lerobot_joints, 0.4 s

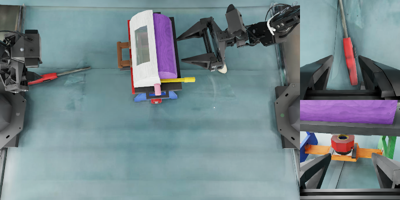R joints -53 26 46 -66 -76 15, 187 -96 86, -18 98 -10, 98 18 1, 61. L joints 48 -38 67 -14 43 51, 120 320 87, 12 -31 -94, -99 -11 -9, 38. Camera -155 2 783, 26 0 -97, 1 -100 0
{"right_j1.pos": -52.7, "right_j2.pos": 26.4, "right_j3.pos": 45.7, "right_j4.pos": -66.2, "right_j5.pos": -76.3, "right_j6.pos": 14.7, "right_grip.pos": 94, "left_j1.pos": 47.8, "left_j2.pos": -37.9, "left_j3.pos": 66.7, "left_j4.pos": -14.1, "left_j5.pos": 43.3, "left_j6.pos": 51.3, "left_grip.pos": 59}

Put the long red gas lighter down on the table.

{"right_j1.pos": -52.7, "right_j2.pos": 26.4, "right_j3.pos": 45.7, "right_j4.pos": -66.2, "right_j5.pos": -76.3, "right_j6.pos": 14.7, "right_grip.pos": 93, "left_j1.pos": 54.3, "left_j2.pos": -39.8, "left_j3.pos": 69.5, "left_j4.pos": -15.4, "left_j5.pos": 45.3, "left_j6.pos": 52.7, "left_grip.pos": 62}
